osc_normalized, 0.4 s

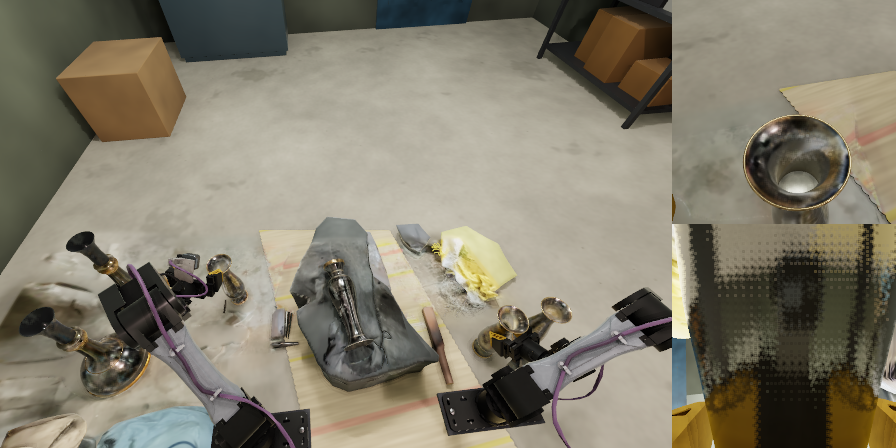R 210 -434 170, 81 33 -48, -37 93 1, 58. L 448 459 311, 89 -24 -38, -28 -96 -5, 92. Camera -86 77 1118, 64 -4 -77, -10 -99 -3

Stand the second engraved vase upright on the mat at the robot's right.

[-0.030, 0.028, -0.106, -0.005, 0.093, 0.013, 0.62, -0.016, -0.006, -0.035, -0.018, 0.026, 0.009, -0.99]
